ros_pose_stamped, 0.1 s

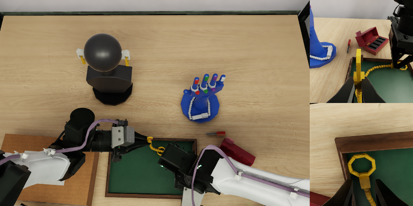R 127 -111 35, 6 1 -100, 11 99 1, 25. L 221 17 117, 4 -97 -23, -100 -4 0, 10. Camera 6 -1 871, 40 -1 -92, -1 -100 1
right_pose: {position: {x: 0.1270, y: -0.1113, z: 0.0345}, orientation: {x: 0.057, y: 0.998, z: 0.004, w: 0.028}}
right_gripper: {position: 0.0255}
left_pose: {position: {x: 0.2213, y: 0.0167, z: 0.1167}, orientation: {x: 0.565, y: -0.543, z: 0.447, w: 0.431}}
left_gripper: {position: 0.0101}

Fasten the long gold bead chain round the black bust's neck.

right_pose: {position: {x: 0.1301, y: -0.1070, z: 0.0266}, orientation: {x: 0.057, y: 0.998, z: 0.004, w: 0.027}}
right_gripper: {position: 0.0263}
left_pose: {position: {x: 0.2213, y: 0.0167, z: 0.1165}, orientation: {x: 0.566, y: -0.543, z: 0.446, w: 0.431}}
left_gripper: {position: 0.0000}
